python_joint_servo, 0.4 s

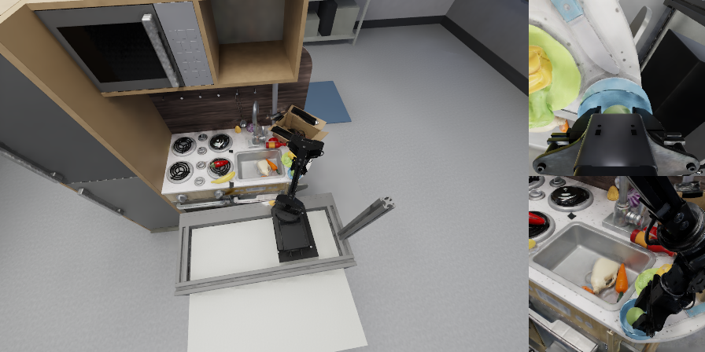R joints -30 17 34 16 56 25, 217 -91 100, -14 31 -94, -92 -40 0, 31. Camera -272 124 926, 51 -6 -86, -14 -99 -1
arm.servo_j([-0.531, 0.302, 0.593, 0.285, 0.979, 0.430])
arm.gripper.move(0.031)

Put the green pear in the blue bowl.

arm.servo_j([-0.532, 0.302, 0.593, 0.287, 0.977, 0.430])
arm.gripper.move(0.046)
